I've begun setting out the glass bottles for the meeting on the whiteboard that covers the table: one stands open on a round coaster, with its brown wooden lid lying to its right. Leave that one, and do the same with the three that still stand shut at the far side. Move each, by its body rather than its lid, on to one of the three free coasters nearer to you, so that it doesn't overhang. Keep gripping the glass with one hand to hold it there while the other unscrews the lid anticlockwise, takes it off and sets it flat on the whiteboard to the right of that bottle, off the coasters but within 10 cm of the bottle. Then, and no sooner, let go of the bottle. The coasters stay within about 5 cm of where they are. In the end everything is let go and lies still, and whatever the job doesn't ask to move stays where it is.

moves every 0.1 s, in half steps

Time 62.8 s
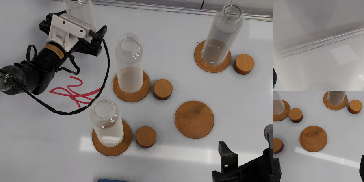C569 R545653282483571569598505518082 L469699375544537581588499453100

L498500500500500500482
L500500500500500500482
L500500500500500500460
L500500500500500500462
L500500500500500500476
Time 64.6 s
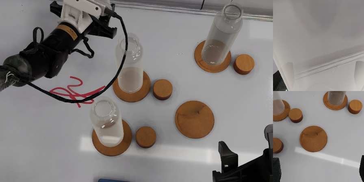C569 R545653282483571569598505518082 L480682378544538581588498453062

L540404514512502497490
L545400512512502495490
L556390513512504495490
L543398510516502494490
L546398501516506494490
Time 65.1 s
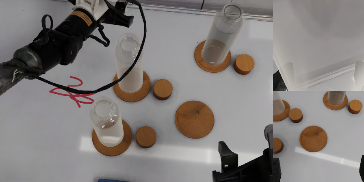C569 R545653282483571569598505518082 L490673379546539580587497451062

L552398495514508497490
L562394492512510497490
L546404494514508497490
L547404485516508494490
L550406479514510495490
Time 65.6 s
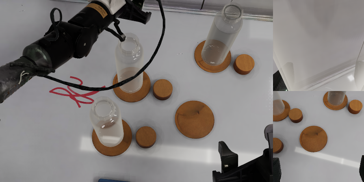C569 R545653282483571569598505518082 L501665376551539577584497446062

L562402474512512495490
L546410481514510495490
L548412473514512495490
L551418467514512495490
L560420458514514495490
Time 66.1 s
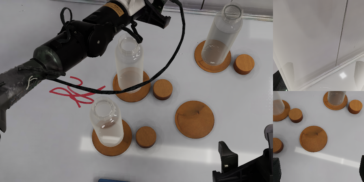C569 R545653282483571569598505518082 L513660370558540571578497438062

L545424469514510495490
L545432463511510493490
L546440459511510493490
L553444451511510493490
L540444462514508495490
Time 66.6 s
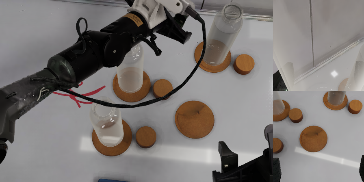C569 R545653282483571569598505518082 L525658360565540565572496430062

L538454460514506495490
L536464458512502495490
L539472450511502493490
L527470465512500495490
L525478463510498495490
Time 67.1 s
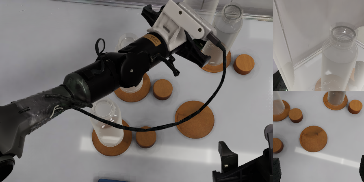C569 R545653282483571569598505518082 L535660348569540561567497426062

L522488462512494495490
L528498453510492495490
L519492466510494495490
L515502466510492495490
L507512465510490495490
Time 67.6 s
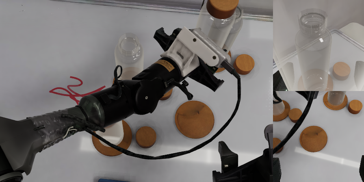C569 R545653282483571569598505518082 L540664339568539561568497427062

L508520457510486495490
L505508469508490495490
L501512468508490495490
L495518468507490493490
L492526463509488493490
